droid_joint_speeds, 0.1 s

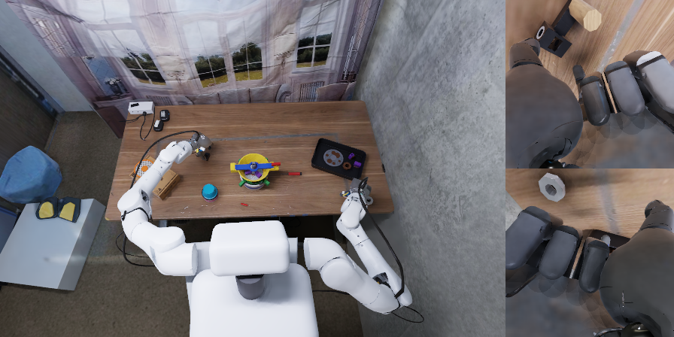R joints -101 -48 18 -135 -43 -55 32, 358 -480 91, 0 0 -100, -61 79 0, 61, tips -58 -134 232, -56 -209 233, -17 -148 130, 6 -146 128, 25 -145 122. L joints 6 49 67 -73 45 -17 -14, 638 224 49, 11 29 -95, 94 -35 0, 53, tips -84 135 220, -85 199 220, -37 148 124, -17 150 123, 3 155 118. Camera -130 -5 1335, 46 -2 -89, -5 -100 -1

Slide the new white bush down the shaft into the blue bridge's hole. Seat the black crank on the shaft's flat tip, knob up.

[0.11, 0.10, 0.01, 0.26, 0.02, -0.07, -0.09, 0.37, 0.000, 0.000, 0.000, 0.000, 0.000, 0.000, 0.000, 0.000, 0.000, 0.000, 0.000, 0.000, 0.000, 0.000, 0.000, 0.01, -0.01, 0.01, 0.00, 0.01, 0.01, 0.01, 0.41, 0.000, 0.000, 0.000, 0.000, 0.000, 0.000, 0.000, 0.000, 0.000, 0.000, 0.000, 0.000, 0.000, 0.000, 0.000]
